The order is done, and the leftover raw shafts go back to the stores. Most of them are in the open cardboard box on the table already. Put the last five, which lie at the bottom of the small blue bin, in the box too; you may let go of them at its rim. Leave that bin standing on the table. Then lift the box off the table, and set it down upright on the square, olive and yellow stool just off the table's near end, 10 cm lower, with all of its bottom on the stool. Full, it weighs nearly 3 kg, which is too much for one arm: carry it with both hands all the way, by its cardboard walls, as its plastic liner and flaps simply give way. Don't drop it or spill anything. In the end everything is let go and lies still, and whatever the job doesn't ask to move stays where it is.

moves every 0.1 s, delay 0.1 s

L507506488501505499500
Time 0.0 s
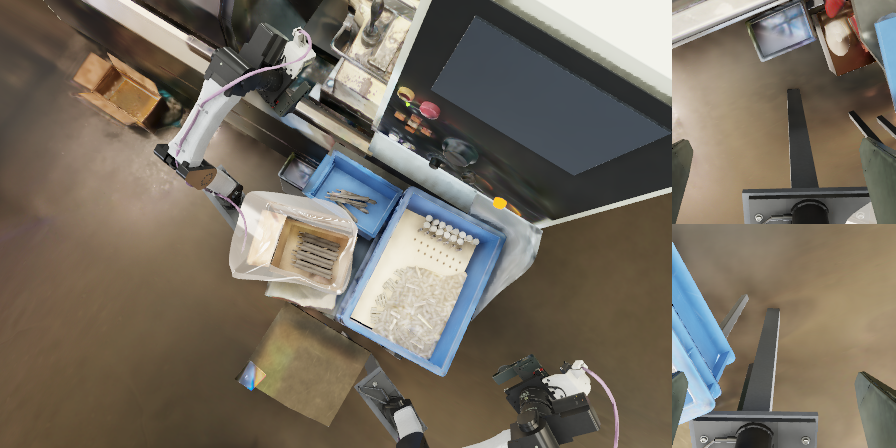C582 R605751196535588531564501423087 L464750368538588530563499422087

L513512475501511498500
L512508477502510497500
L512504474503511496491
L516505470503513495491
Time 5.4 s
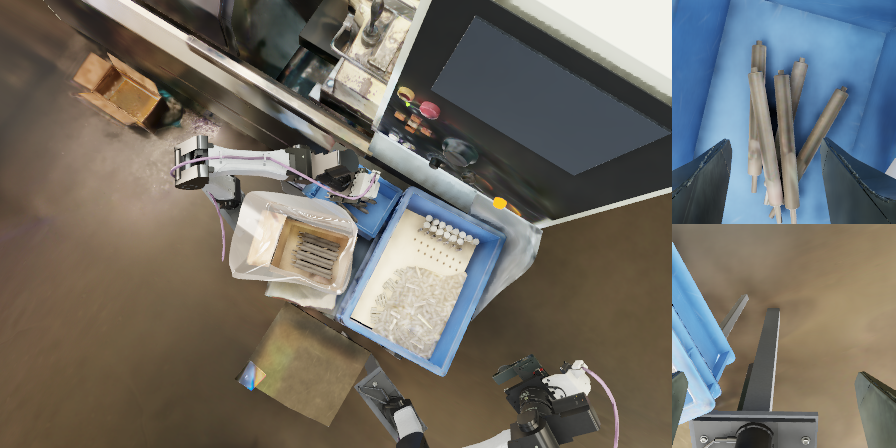C582 R605751196535588531564501423087 L513794314567572481474498403046

L490535507499492508500
L489530505499493508500
L488527505499494508500
L488526504500495508500
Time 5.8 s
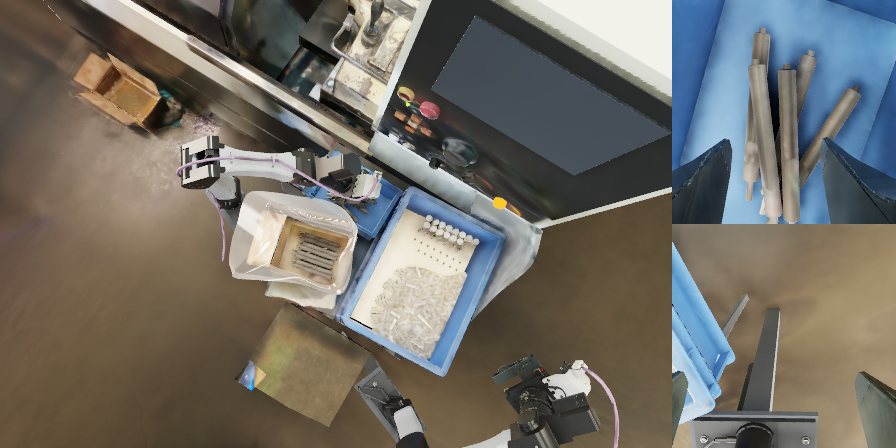C582 R605751196535588531564501423087 L514800315565574483478497402046

L488525504500496507500
L488524503500496507500
L488524502500496507500
L488523502500496507500
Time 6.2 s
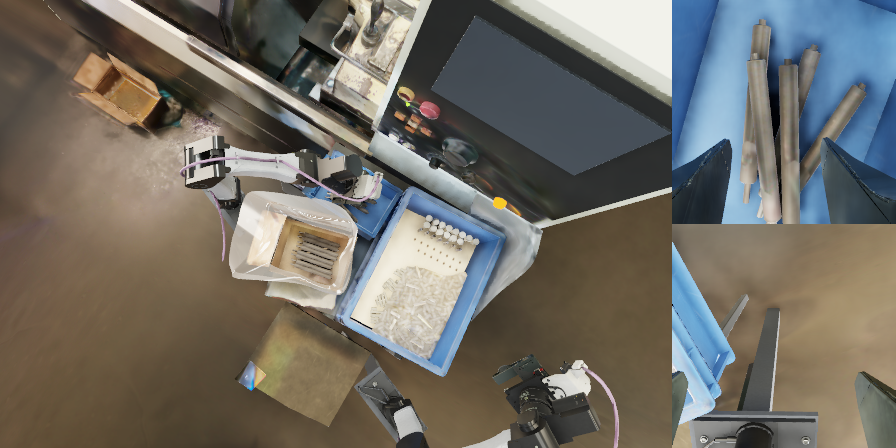C582 R605751196535588531564501423087 L514804315563576484480496402046

L488520502500496507500
L488517502500497506500
L488515502500497505500
L488514502500497505500
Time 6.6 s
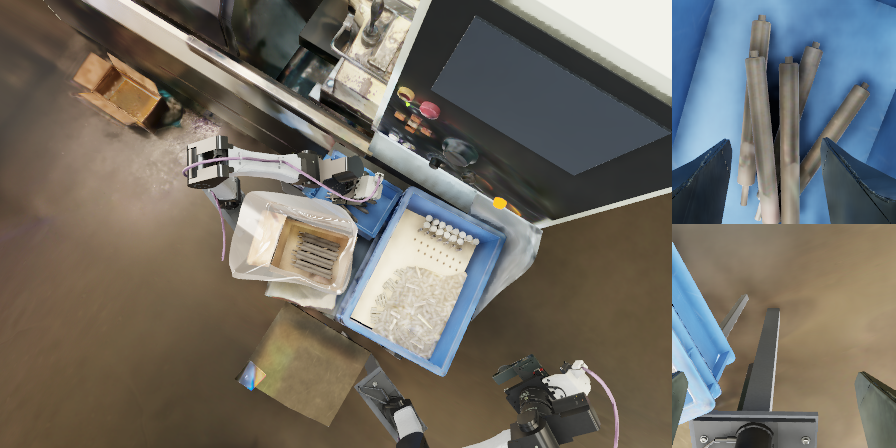C582 R605751196535588531564501423087 L513805315562577484480495402046

L488514502500497505500
L491511502500497504500
L494507502500498503500
L496504501
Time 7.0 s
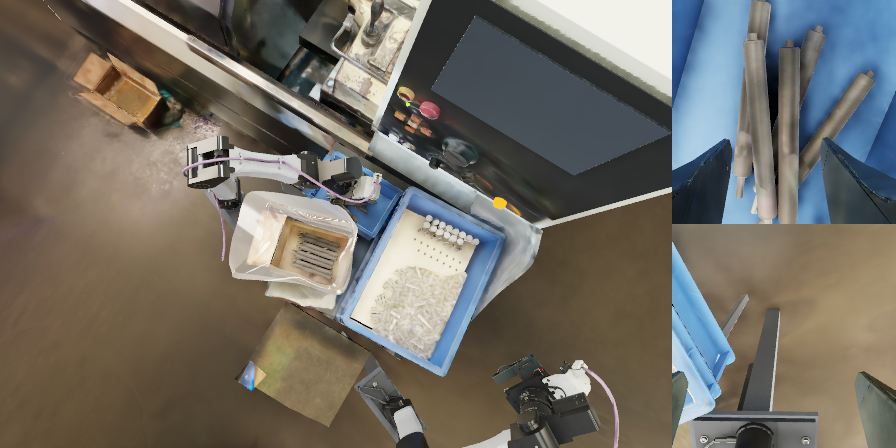C582 R605751196535588531564501423087 L511808315560578485482495402046

L498503501
L498502500
L498502500
hold
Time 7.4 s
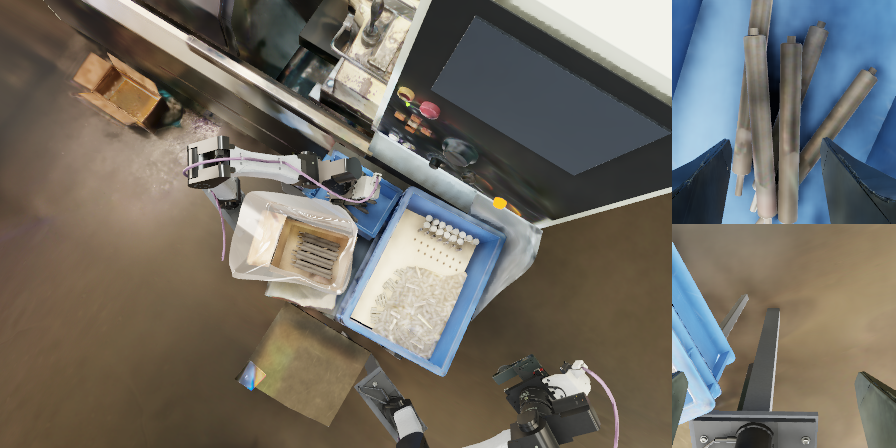C582 R605751196535588531564501423087 L511809315559579486483494402046

hold
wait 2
L500510500500500503500
L499520501500500506500
L499524500500500507500
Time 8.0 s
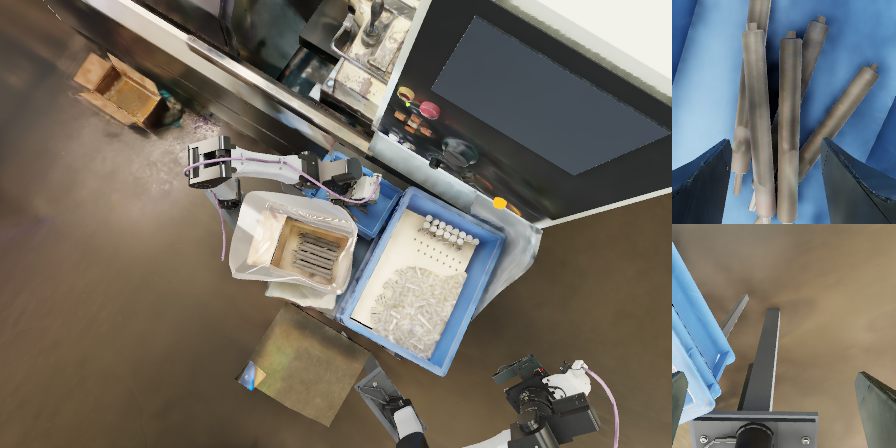C582 R605751196535588531564501423087 L510811315557581485484494402046

L500519500500501506500
L502511500
L504506500500501501500
L505503500
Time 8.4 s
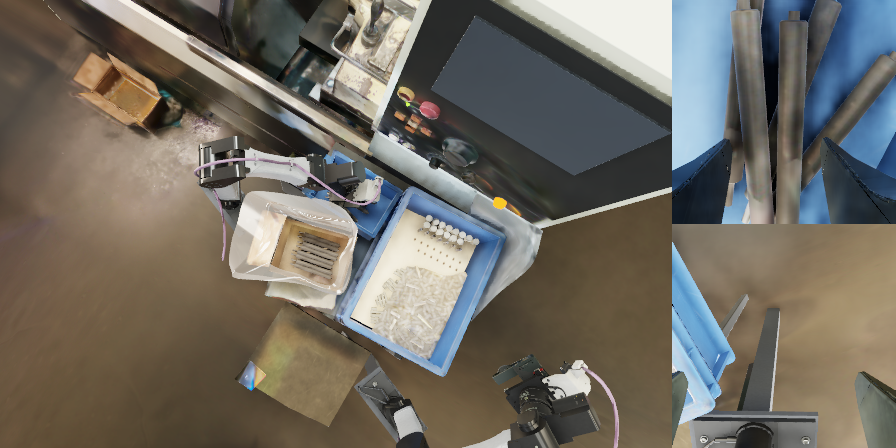C582 R605751196535588531564501423087 L509818315551585485484492402046

L505503500
L505502500500501500460
L505502500500501500460
L504502499499501500475
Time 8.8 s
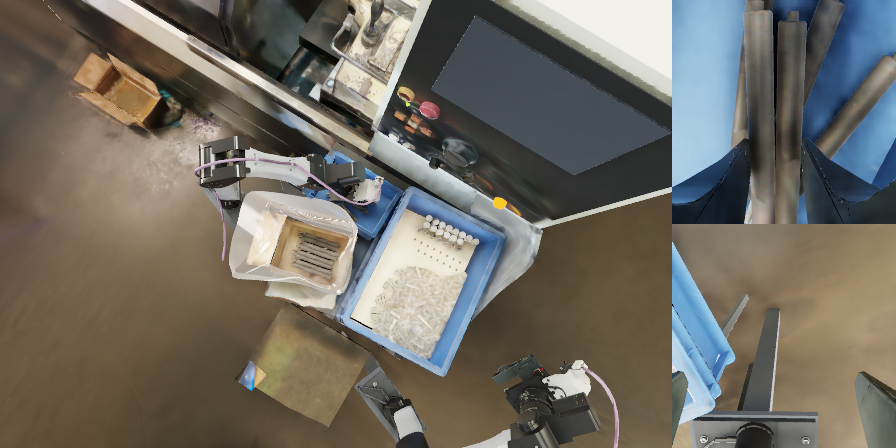C582 R605751196535588531564501423087 L509818316551585486484493401025

L504502499499501500477
L504502499499501500476
L504502499499501500476
L504489500499501496490
L505477500500500492490
L505459501500500487490
L506442501500501482490
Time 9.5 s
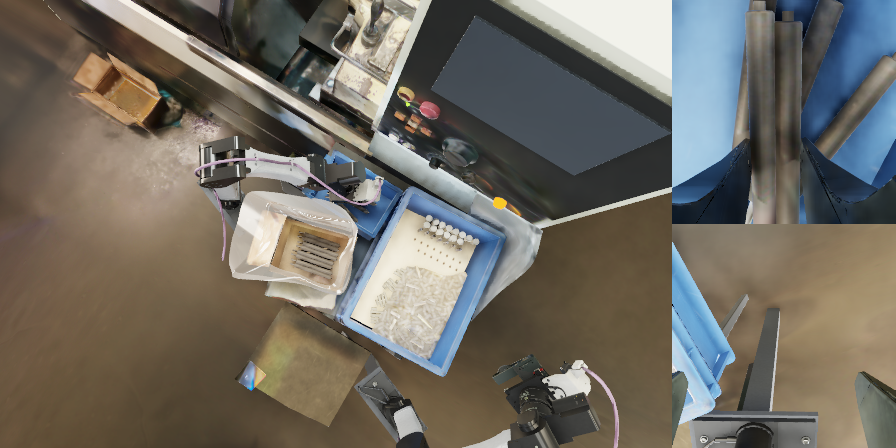C582 R605751196535588531564501423087 L509818316551585486484493401025

L508425501501503480490
L508420500501505481490
L506423493501510484490
L508419488501514484490
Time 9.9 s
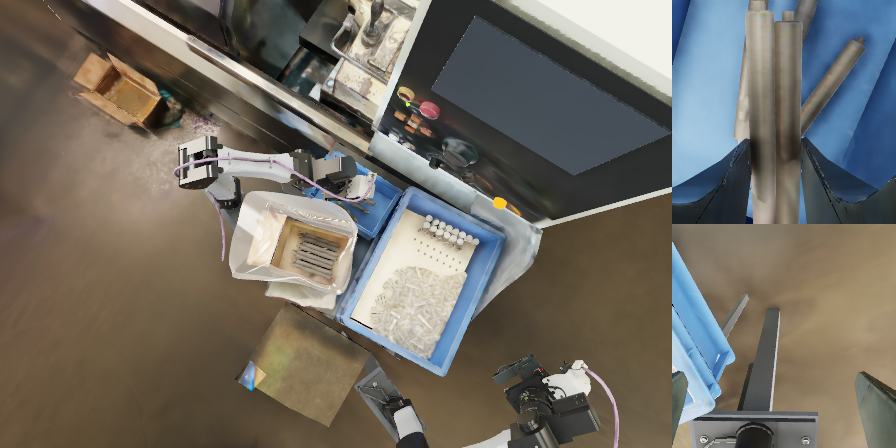C582 R605751196535588531564501423087 L506805315558580486483495402025

L500423479500519485490
L494429472499523486490
L488436464499526487490
L486440460499527487490
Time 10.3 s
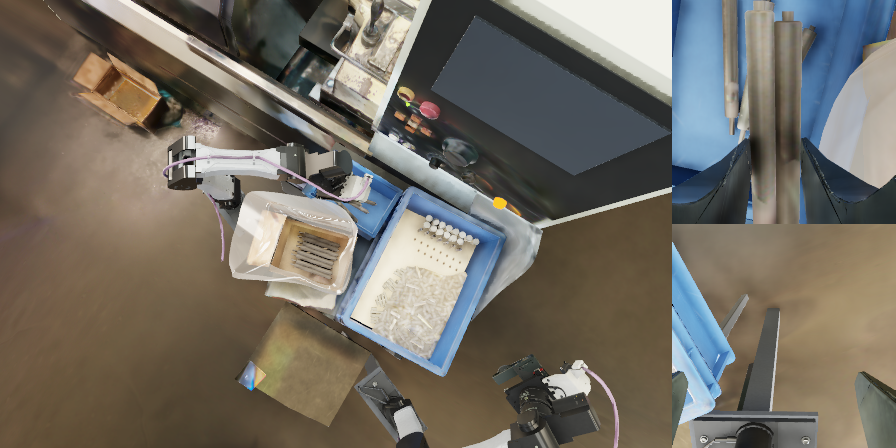C582 R605751196535588531564501423087 L502788310556579476467494406025

L494450471499520487490
L502459484499513486490
L506467493499507488490
L505471495499505489490
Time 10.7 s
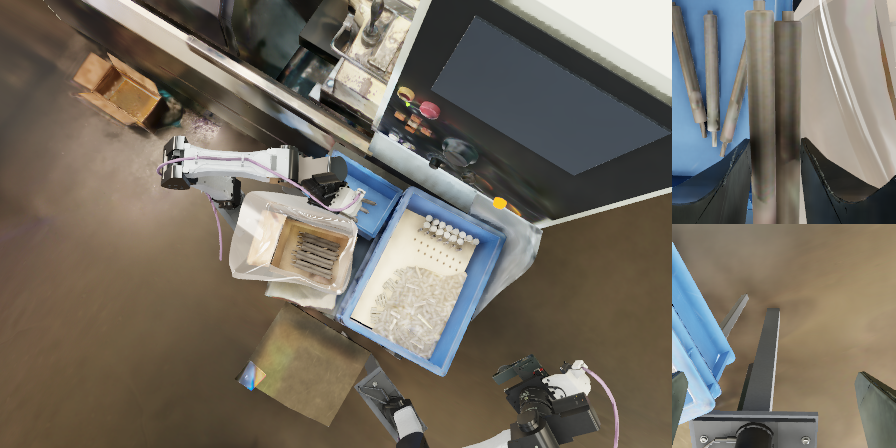C582 R605751196535588531564501423087 L498782302553578466452495413025

L505471495498504490490
L505471495498504490490
L505474496498503491490
L503484498499502494490
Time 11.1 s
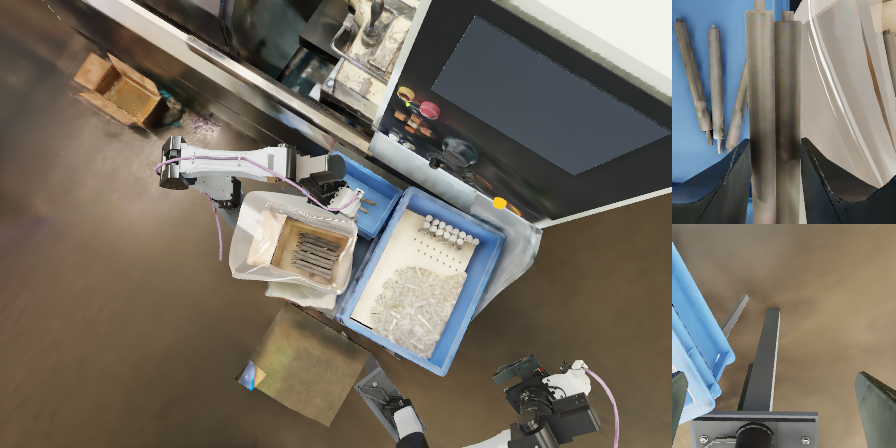C582 R605751196535588531564501423087 L499777302556574464449497414025

L502494499
hold
hold
hold
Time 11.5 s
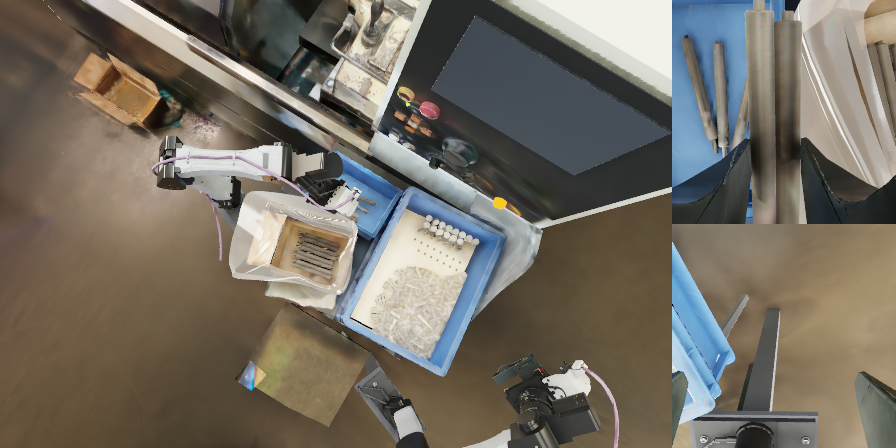C582 R605751196535588531564501423087 L500774301558572462448498415025

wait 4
L495492488500496500490
L489484475499494499490
L484482466499491499490
L482483466499487498490
L483490470499484500490
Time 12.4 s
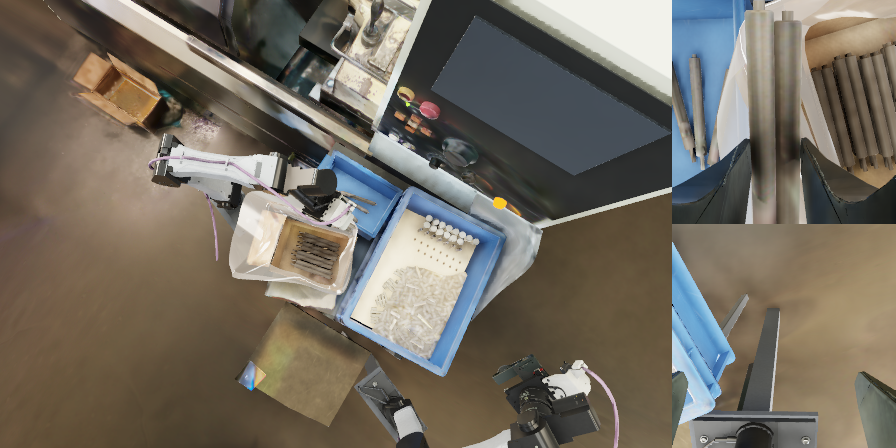C582 R605751196535588531564501423087 L497771291560571462447499415025

L484496473500482501490
L486501475500481501490
L486503476501480501490
L487512478501480502490
